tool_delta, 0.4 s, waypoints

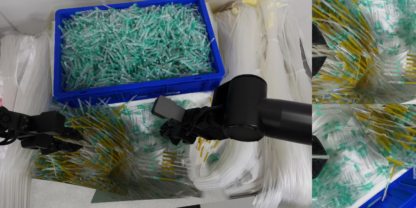R 28 726 182, -41 90 15, 36 0 93, 5. L -240 684 135, 44 90 -1, -2 0 -100, 17. Camera 803, 0 93 36, 100 0 0

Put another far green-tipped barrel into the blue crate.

R533637425499500500495 L594490566489500522501
